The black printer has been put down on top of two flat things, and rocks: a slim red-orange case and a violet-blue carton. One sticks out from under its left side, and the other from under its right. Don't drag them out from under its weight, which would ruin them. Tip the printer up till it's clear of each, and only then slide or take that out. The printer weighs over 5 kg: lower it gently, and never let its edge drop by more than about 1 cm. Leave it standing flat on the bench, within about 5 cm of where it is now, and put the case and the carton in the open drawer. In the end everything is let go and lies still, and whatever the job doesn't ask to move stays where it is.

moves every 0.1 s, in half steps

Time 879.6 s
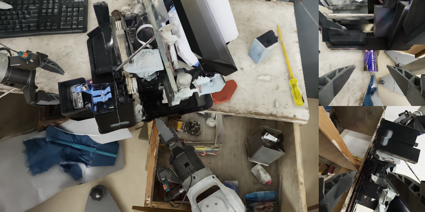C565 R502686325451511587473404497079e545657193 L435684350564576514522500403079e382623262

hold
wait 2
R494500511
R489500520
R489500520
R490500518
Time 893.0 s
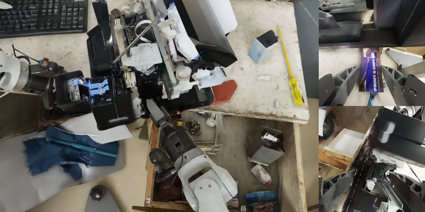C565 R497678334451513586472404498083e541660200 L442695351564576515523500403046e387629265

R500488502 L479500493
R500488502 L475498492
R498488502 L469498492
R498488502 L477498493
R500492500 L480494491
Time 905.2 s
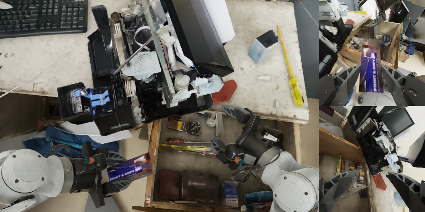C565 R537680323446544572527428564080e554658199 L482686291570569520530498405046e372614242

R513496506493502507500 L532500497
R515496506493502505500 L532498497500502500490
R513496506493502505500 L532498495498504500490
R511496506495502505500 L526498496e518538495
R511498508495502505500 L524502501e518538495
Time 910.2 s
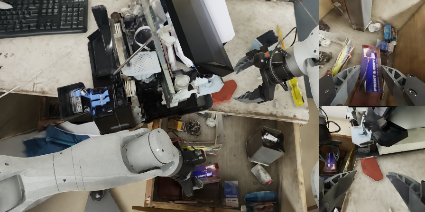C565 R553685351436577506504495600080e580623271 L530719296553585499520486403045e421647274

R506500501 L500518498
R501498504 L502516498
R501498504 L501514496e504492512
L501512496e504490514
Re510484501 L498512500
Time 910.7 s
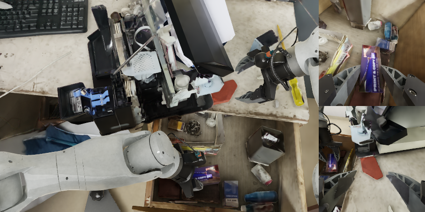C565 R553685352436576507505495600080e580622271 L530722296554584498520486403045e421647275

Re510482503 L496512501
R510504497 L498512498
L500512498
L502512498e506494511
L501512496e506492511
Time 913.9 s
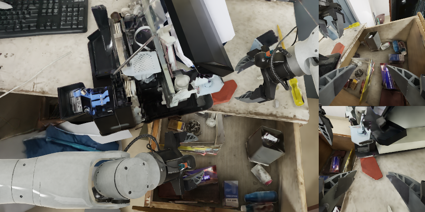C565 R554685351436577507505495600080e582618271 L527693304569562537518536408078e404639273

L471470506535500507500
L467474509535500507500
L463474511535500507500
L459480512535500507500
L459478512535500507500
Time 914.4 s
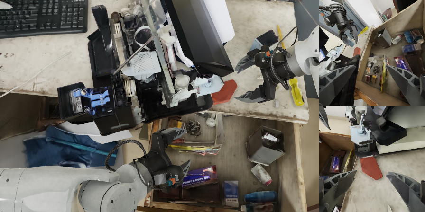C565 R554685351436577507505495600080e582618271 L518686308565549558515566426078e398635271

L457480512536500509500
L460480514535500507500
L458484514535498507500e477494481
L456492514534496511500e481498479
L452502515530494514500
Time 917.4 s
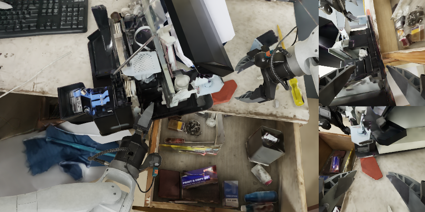C565 R554685351436577507505495600080e582618271 L494689334534511594484598495078e403648256

hold
hold
hold
L500494500
L500490500
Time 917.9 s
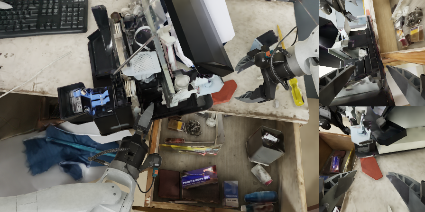C565 R554685351436577507505495600080e582618271 L494689334534511593484598494078e402649256

L500486500
L498484500e497506482
L500484500e499508476
L498480500
L498476502
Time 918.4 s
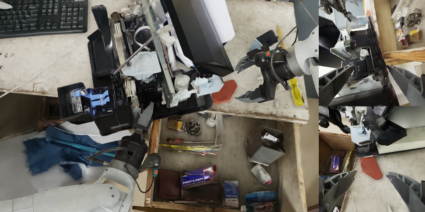C565 R554685351436577507505495600080e582618271 L494688333534513593483598492079e401649253

L501472504
L501472506506498499500e502506488
L503472506508498499500e502508486
L503474508508500497500
L505474507508500497500
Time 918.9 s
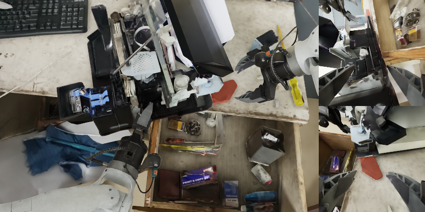C565 R554685351436577507505495600080e582618271 L493688333533515593482598491079e401649252

L505472507508500497500
L505472507508500497500
L505474505508500497500
L505476505506500497500
L505480505
L503484506
L503488506
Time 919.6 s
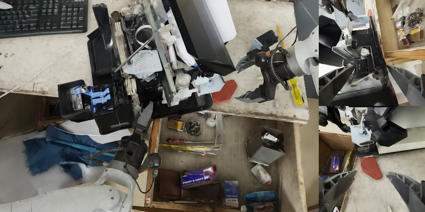C565 R554685351436577507505495600080e582618271 L494686333533513594483598492079e401649252

L501492506
L501492506
L501492506
L501492506
L501492506
L501492506
L501492506
L501492506
L501492506
L501492506
L501488506
L501484504
L501484504
L499486504e499502490
L499486504e500504488
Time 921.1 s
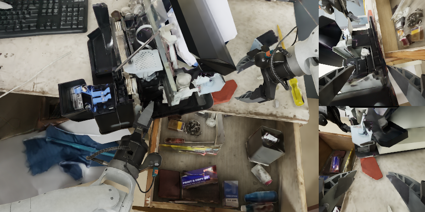C565 R554685351436577507505495600080e582618271 L494685333533514593482598492079e401650251

L499486504
L501486504
L503486504
L503486504
L503486504
L503486504
L503486504
L503486504
L503486504
L501486504
L501486504
L503486504
L503486504
L503486504
L501484504
L501482506
L501480506
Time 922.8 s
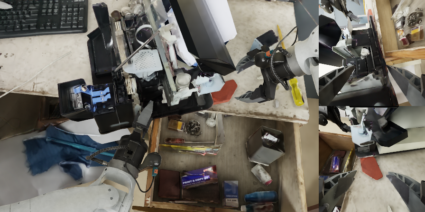C565 R554685352436577507505495600080e582618271 L494686333533514593482598491079e401650250

L501478506e503508475
L501476506e504510469
L499474506506498497500
L501472506506500497500
L503470506
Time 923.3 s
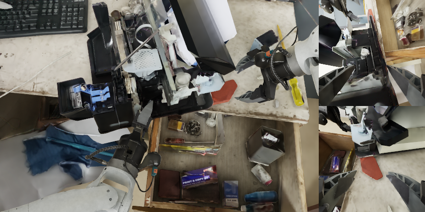C565 R554685352436577507505495600080e582618271 L493685333533514593482598491079e401651246

L503468506e503508477
L503468506e506510471
L499468506505498495500
L501468506
L503468506
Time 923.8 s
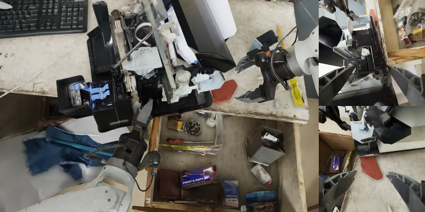C565 R554685352436577507505495600080e582618271 L494683333533514593482598492079e402652242

L503466506e505506481
L503468506e505506481
L499472506
L501476506
L503478506
L503478506
L501478506
L501478506
L503478506
L503478506
L501478506
L501478506
L503478506
L503478506
R492510499500498500500 L503478506
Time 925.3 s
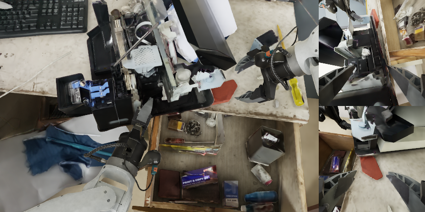C565 R554685352436577507505495600080e582618272 L494682333533514593482598492079e402653240

R486518498500494500500 L503478506
R481522497500494498500 L501478506
R483520496500496498500 L501478506
R485518496500496498500 L503478506
R485516496 L503478506
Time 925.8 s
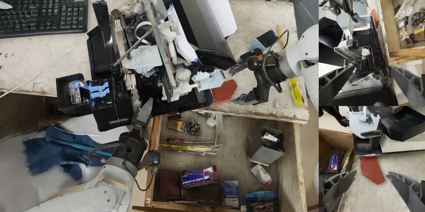C565 R550689351437577505501494600080e580619273 L494682333533514593482598492079e402653240

R486516498 L503478506
R488516498e495494507 L503478506
R488514498e495492509 L503478506
R498512498499496496500 L501478506
R496508501 L501478506
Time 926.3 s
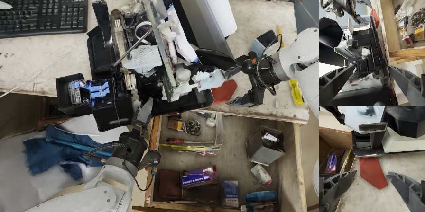C565 R548692351437578504500495600080e579619273 L494682333533514593482598492079e402653240

R490508499 L503478506
R494506499 L503478506
R494508499 L503478506
R492510499 L503478506
R492510499 L503478506
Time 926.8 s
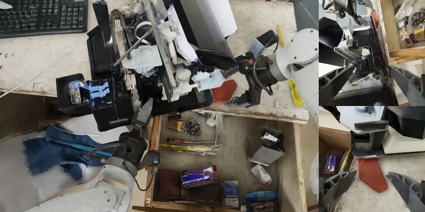C565 R547693351437578504500494600080e578619274 L494682333533514593482598492079e402653240

R492512497 L501478506
R492512497 L501478506
R492512497e497494507 L503478506
R490510499e495494507 L503478506
R496510499 L503478506
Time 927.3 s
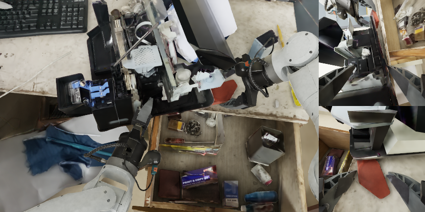C565 R545695351437577504500495600080e577619275 L494682333533514593482598492079e402653240

R496508501 L503478506
R496506501500500500460 L501478506
R498506498500500500460 L501478506
R499506496498500500460 L503478506
R499506496498500498460 L503478506
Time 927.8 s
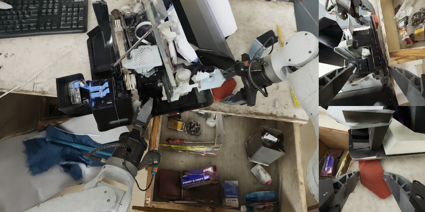C565 R544695352437577504500494600059e577619275 L494682333533514593482598492079e402653240

R499506496500500498460 L503478506
R499506496500498498460 L503478506
R501506496 L503478506
R501506496 L501478506
R501506496 L501478506
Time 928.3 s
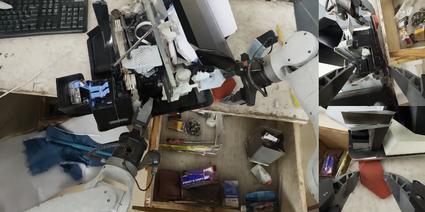C565 R544695352437577504499494600059e577619275 L494682333533514593482598492079e402653240

R501506496 L503478506
R501506496 L503478506
R501504496 L503478506
R501506496 L503478506
R501506496 L503478506
R501504496 L501478506
R501506496 L501478506
R501506496 L503478506
R501504496 L503478506
R501504496 L503478506
R513504492 L501478506
R525504488 L501478506
R533502487 L503478506
R529502488 L503478506e509508480
R529500490 L503478506e511508476
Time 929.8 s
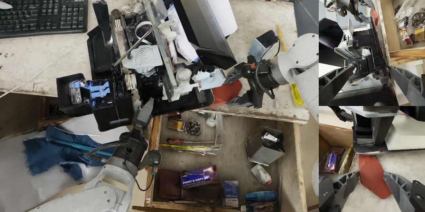C565 R549695350437578504499494600059e579619274 L494681333534513593482598492079e403654238

R531500488 L499480506
R533498489 L499482506
R531498490 L501480504
R529494488 L501484504e508506485
R526492486 L501486504e511508480
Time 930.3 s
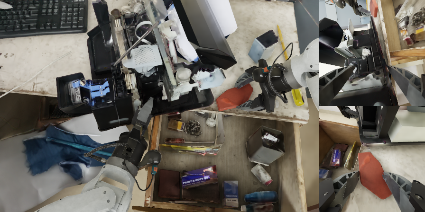C565 R557695346438578503499495600059e582618272 L494681333534513593483598493079e404654235

R524490484 L501490504
R520486487 L501492504
R511488492 L501488504
R507486491 L503486504
R506482485e530480482 L502486502504500499500e510506486
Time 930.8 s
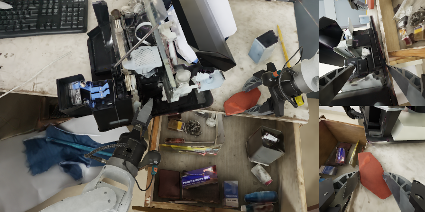C565 R560694343438578503499495600059e586618268 L494683334533514593482598492079e405655234

R512478482e533476477 L502488502e510506484
R515480480 L503488504
R510476484 L502490502
R505482489 L502488502
R506482489 L502488502
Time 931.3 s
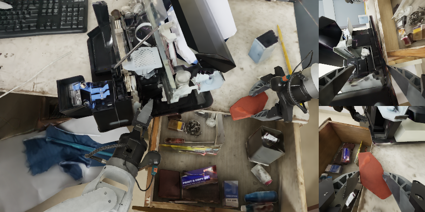C565 R564690337438578503499495600059e593614262 L494684334533514593482598492079e407656232

R506480485 L504488501
R508480485 L504488501
R506482485 L504488501
R505484489 L504488501e508504489
R502488498e508484497 L504490501e508504489
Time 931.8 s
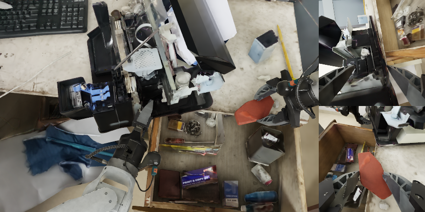C565 R566687333438578503499496600059e597612257 L494685333533514593482598492079e407656231

R497492505e503484504 L502490502502500498500
R499492504 L504492501
R499492506 L504494501
R499492506 L504494501
R497492505 L504494501
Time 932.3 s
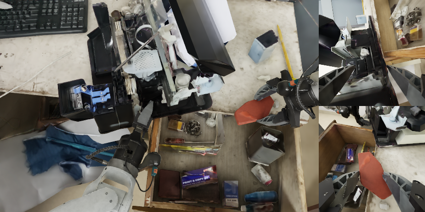C565 R566687333438578503499495600059e598610257 L493687333533515593481598491079e408657230

R499494504 L504494499
R498496502 L504494499
L504494501
L504496501
L504500499500500498500
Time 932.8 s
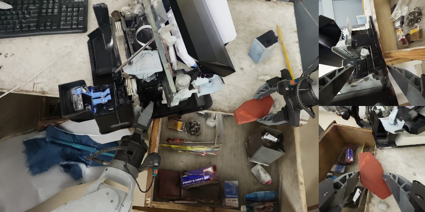C565 R565686333437578503499495600059e598610257 L494687333533513593482598493079e409657230

Re501488504 L502504500
Re501488506 L502506500
R504502497 L502508500
L502510500
L502512500496500499500
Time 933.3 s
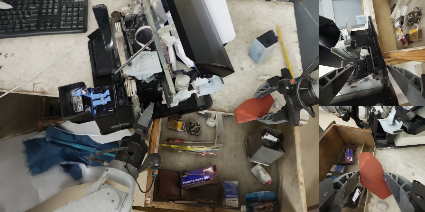C565 R565686334437578504499495600059e598608258 L494688334533513593482598493079e410657230

L502512500
L502516500
L500518498
L500522498
L499526496
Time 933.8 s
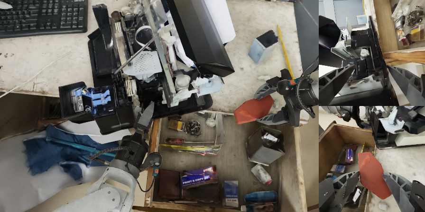C565 R565686333437578503499495600059e598608258 L494688334533511594483598494079e410658230

L499528496494500501500
L497528494492500501500
Re499490504 L497528492492500501500
Re499490504 L497528492492500501500
L497528492490500501500
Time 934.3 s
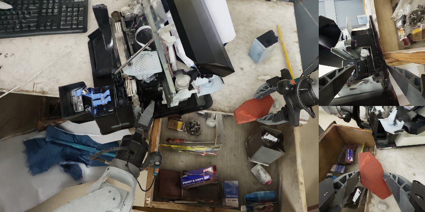C565 R565686334437578504499495600059e598607258 L494688335533510594483598495079e411658230

L497528492490500501500
L499526490492500501500
L499524490494500503500
L499518490
L501512494
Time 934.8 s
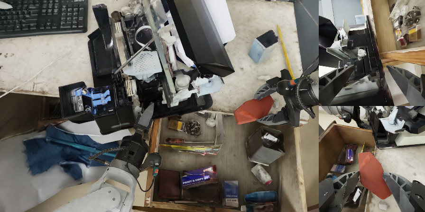C565 R565686333437578503499495600059e598607258 L494691334533513593482598493078e411658230

L499506496
hold
hold
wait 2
R497500496500510502490 L498500488
R497500490500518502490 L497498476
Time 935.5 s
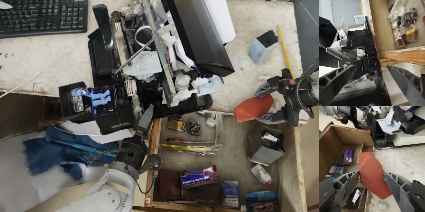C565 R565686334437577507504494600059e599607256 L494691333533514593482598492078e410657229

R497504482498518502490 L496498470
R493504483498516502490 L496496474
R494504485498516500490 L494494475
R494502485498516502490 L492492473500502498500
R494502485498516502490 L492492473
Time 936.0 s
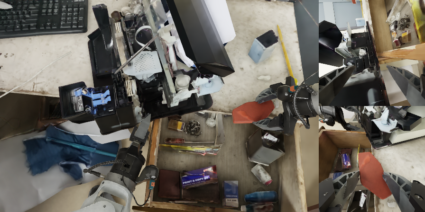C565 R564686331438577516519495598059e604605249 L492690326533514593482598492078e407656225

R496502484498516500490 L492492473
R496502488500512500490 L495494480
R497502490500510502490 L493492483498506498500
R497502490498510502490 L490486483495508497500
R496502488498510500490 L485482482495508497500e467478484
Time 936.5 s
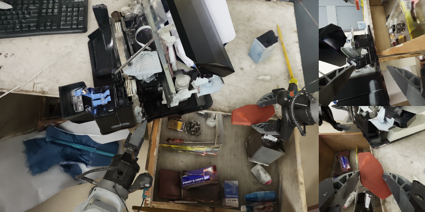C565 R564686329440576524532495595059e606604242 L490688320538516591483598490078e401652223

R495502491500510500490 L485482480495510497500
R494502489500510502490 L483484480495508497500
R496502488498512502490 L485482482497508496500
R499502490498510500490 L490486485498506498500
R497502492500508500490 L486486488498506498500
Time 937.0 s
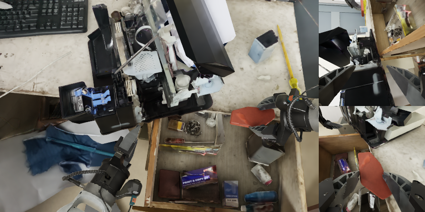C565 R563686327442576530541495591059e608603237 L486685315545518588485598487078e393645221

R495502493500510502490 L484484486495508497500
R496502488498510502490 L480484485495510497500
R496502488498510500490 L482482484495510497500
R497502490500510500490 L480484485497508496500
R494502489500510500490 L482482484497508496500
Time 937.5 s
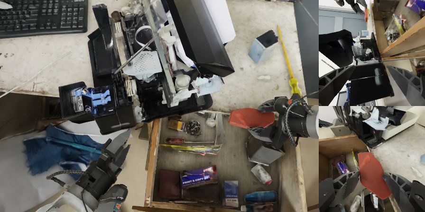C565 R562686326445575536550495587059e609601234 L481681311552520583487598484078e384636221

R496504488498510500490 L482486484496508499500
R496502488498510502490 L480484487498508498500
R497502490498510502490 L478486487497508496500
R496504488498510500490 L478488489495510497500
R496504488498510500490 L478488489496510499500
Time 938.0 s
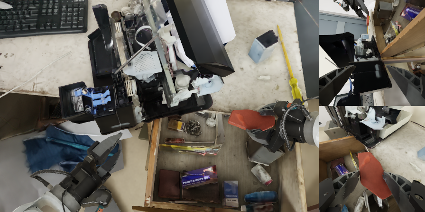C565 R562686324448575541558496581059e610600230 L476678307559523577488597481078e376625224

R496504488498510500490 L476484489498508498500
R496504488498510500490 L478486487495508497500
R494504489498508502490 L482490488495508497500
R496506486498514502490 L480488491498508498500
R496508484500520500490 L478488489498508498500
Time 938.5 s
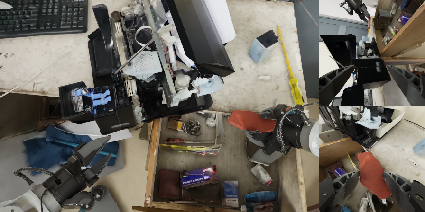C565 R562686323453574548568496573059e610599226 L470675304565524572489597478078e371613229

R493508479498520500490 L478488487495508497500
R491506481496514503490 L482490490496508499500
R493508481498522502490 L493494495
R495510479498532502490 Le499500496
R488514471497534505490 Le501506492
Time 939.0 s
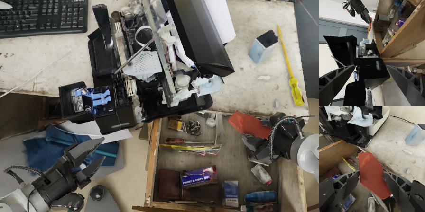C565 R561688320464573558584498554059e611597222 L468674303568525569488597476078e369605233

R488514475498534502490
R488516475498534502490
R486516476499532504490
R486522476496526503490
R485528478494520503490
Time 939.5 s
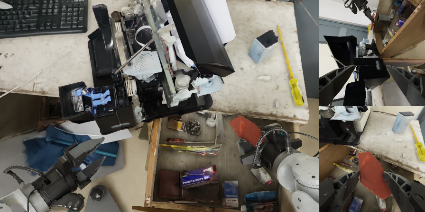C565 R560691315482573566596499527059e610598221 L468674303568525569489597476078e369605233

R483528482496518503490
R488522486496512501490
R488524488496512501490
R493528491498516500490
R486532490496516501490
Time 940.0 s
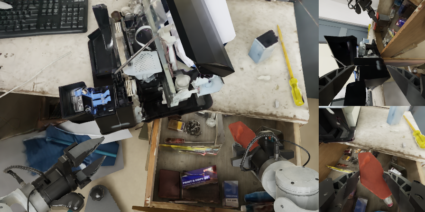C565 R559697313493575566599500511059e610602225 L468674303568525569489597477078e369605233

R490532489496516501490e494536511
R491520493498508502490e494526503
R495524491496510503490
R497528496498514500490
R492532497498516500490
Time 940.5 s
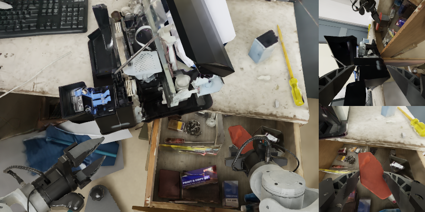C565 R559703312501576565600500498059e608609228 L468674303568525569489597477078e369605233

R493534493496516501490
R493524495496510501490
R493524495498510500490
R495528497498514500490
R493534493496516501490
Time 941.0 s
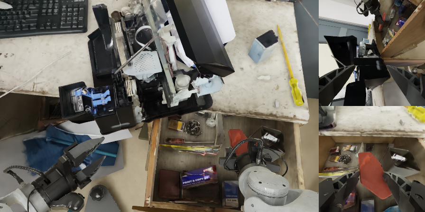C565 R559710311510577563599500485059e606615233 L468674303568525569489597477078e369605233

R493532495496516501490
R493524497498510500490
R496522499498506500490
R498528498496504499490
R496532499496504499490
